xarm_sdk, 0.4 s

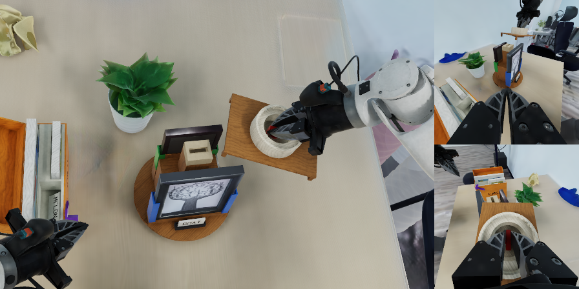R 502 -141 276, 14 65 -75, 97 -22 -2, 8. L 334 218 230, 50 -71 -50, -82 -58 0, 0. Camera 11 193 1170, 45 -21 -87, -9 -98 19
right.set_servo_cartesian([501.6, -141.4, 275.7, -178.7, -41.3, 76.2])
right.set_gripper_position(84)
left.set_servo_cartesian([333.6, 217.8, 230.4, 179.9, -59.9, -54.8])
left.set_gripper_position(0)

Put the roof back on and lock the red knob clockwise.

right.set_servo_cartesian([500.4, -128.1, 279.3, -178.9, -41.1, 78.2])
right.set_gripper_position(0)
left.set_servo_cartesian([333.5, 218.0, 230.3, 179.8, -59.9, -54.7])
